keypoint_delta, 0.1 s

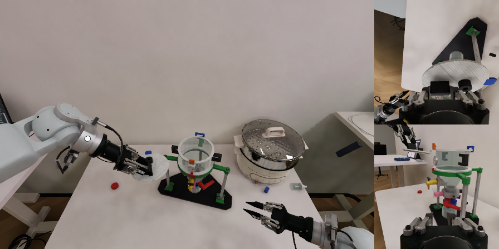R 210 633 290, -83 26 49, 51 0 86, 28. L -132 499 357, 68 73 8, -26 13 96, 38. Camera 833, -1 65 76, 100 1 0

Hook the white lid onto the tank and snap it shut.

R500500500498500496502500503 L534462529515493442491503513
